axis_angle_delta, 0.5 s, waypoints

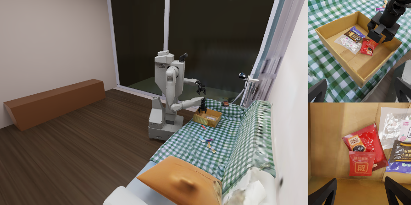R 455 -65 131, 12 6 -99, 99 -13 11, 65. L 427 193 322, 33 -75 -57, -88 -46 9, 89. Base. Camera 311 -1976 1154, -26 86 -43, 96 29 0

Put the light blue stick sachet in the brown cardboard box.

right position: 1.0 -9.1 4.8; rotation: -0.13 -0.06 0.99 9.4; gripper: 4.7
left position: 0.0 0.0 0.0; rotation: -0.46 0.87 0.17 0.1
